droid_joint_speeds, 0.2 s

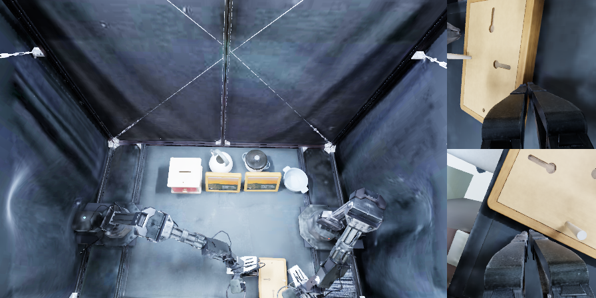R joints 65 -5 48 -24 33 56, -259 -295 35, -14 30 -94, 90 44 1, 0. L joints -14 42 -10 140 -16 -71, -203 -152 29, -36 -64 -67, -16 75 -64, 0. Camera -215 15 1235, 45 -2 -89, 1 -100 2

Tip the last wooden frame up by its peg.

[-0.13, -0.48, 0.09, -0.03, 0.26, 0.01, 1.00, 0.03, -0.05, -0.25, -0.03, -0.19, 0.45, 1.00]
